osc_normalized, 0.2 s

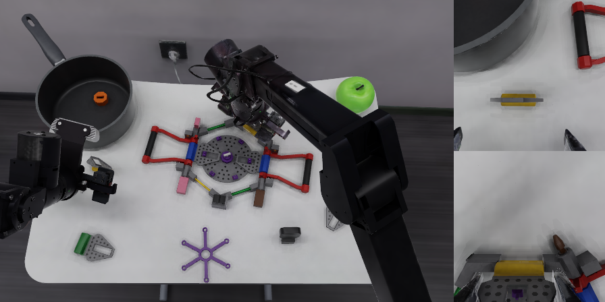R 448 -79 52, 18 -14 -97, -64 -76 0, 51. L 333 236 77, 55 -16 -82, -27 -96 0, 71. Camera 19 -13 841, 42 -2 -91, 0 -100 2

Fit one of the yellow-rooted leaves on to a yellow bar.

[0.002, -0.002, 0.001, 0.000, 0.000, 0.000, 0.77, 0.000, 0.000, 0.000, 0.000, 0.000, 0.000, -0.64]
